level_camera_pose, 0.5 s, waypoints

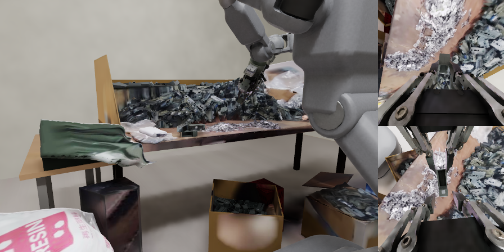R 308 86 1280, -47 88 4, -82 -45 36, 47. L 276 102 1229, -14 76 63, -81 -45 37, 25. Camera 262, 0 20 98, 100 0 0
R577521570453588504418455536047 L569526557486576563419455537025

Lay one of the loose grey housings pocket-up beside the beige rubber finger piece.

R575525570453588504418455536001 L569526557486576563419455537000
